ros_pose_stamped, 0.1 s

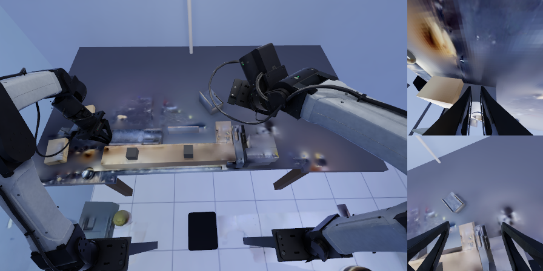R 389 -154 177, 63 -4 -77, -26 -95 -16, 91. L 345 318 25, -22 -35 -91, 98 -9 -20, 18. Camera 26 12 612, 48 -4 -87, -5 -100 2
right_pose: {position: {x: 0.3891, y: -0.1544, z: 0.1772}, orientation: {x: -0.929, y: 0.153, z: -0.335, w: 0.033}}
right_gripper: {position: 0.0914}
left_pose: {position: {x: 0.3451, y: 0.3179, z: 0.0247}, orientation: {x: 0.709, y: 0.672, z: -0.206, w: 0.055}}
left_gripper: {position: 0.0178}

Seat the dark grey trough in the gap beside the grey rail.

right_pose: {position: {x: 0.3892, y: -0.1544, z: 0.1769}, orientation: {x: -0.929, y: 0.153, z: -0.335, w: 0.033}}
right_gripper: {position: 0.0916}
left_pose: {position: {x: 0.3446, y: 0.2816, z: 0.0377}, orientation: {x: 0.703, y: 0.678, z: -0.202, w: 0.077}}
left_gripper: {position: 0.0181}
